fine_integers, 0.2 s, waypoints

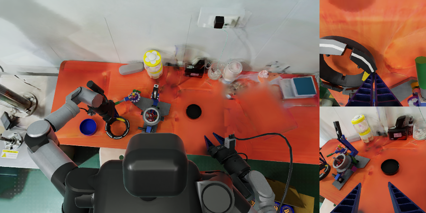R 226 -279 214, 82 42 -39, 32 -90 -29, 50. L 373 203 54, -7 -26 -96, 100 -1 -7, 5. Camera 41 -34 1244, 31 0 -95, -1 -100 0
22556,-27929,21351,-23096,-1706,-14069,4997,37291,20312,5412,21141,21018,-3559,549

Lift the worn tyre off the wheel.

22563,-27936,21347,-23096,-1684,-14070,5042,37178,20420,4600,21147,21039,-3544,0
